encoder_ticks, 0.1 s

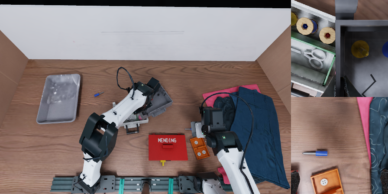R joints 5 60 46 -48 14 -4, 252 -273 160, 47 -21 -85, 1 -97 25, 87. L joints -36 121 98 -66 -12 -63, 360 48 99, 15 16 -98, 49 -87 -7, 7. Camera 41 18 876, 45 -1 -89, 0 -100 1
2104,2730,2573,1497,2212,2007,87,1640,3423,3167,1300,1910,1328,7

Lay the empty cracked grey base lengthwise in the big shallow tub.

2104,2730,2573,1497,2212,2007,88,1680,3354,3137,1320,1893,1300,0
